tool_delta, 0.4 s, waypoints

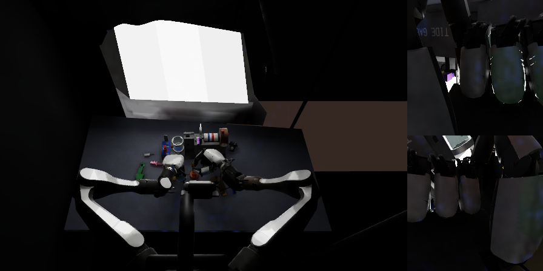R -26 1047 536, -96 21 -17, 19 6 -98, 7, tips 30 88 67, 32 55 71, 19 75 5, 35 73 -7, 50 72 -24. L -81 1113 535, 73 68 12, -17 1 99, 17, tips 39 -98 65, 37 -55 68, 19 -76 8, 34 -73 -5, 46 -74 -24. Camera 1137, 1 82 57, 100 -2 0

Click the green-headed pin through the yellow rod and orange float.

R506502498499502501493i500499500 L492500504499499500483t500500500m500500500
